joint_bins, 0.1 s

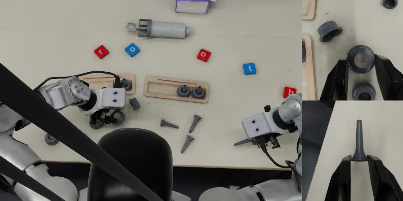R joints -61 -80 78 34 25 -41 76, 238 -269 48, -15 36 -92, 93 37 0, 21. L joints -87 66 -101 -3 -55 12 -40, 276 84 42, 0 -56 -83, -100 -1 1, 31. Camera -77 -31 955, 40 3 -91, 7 -100 0

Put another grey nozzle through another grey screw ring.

128 130 127 121 136 134 128 30 127 131 130 124 123 129 129 63
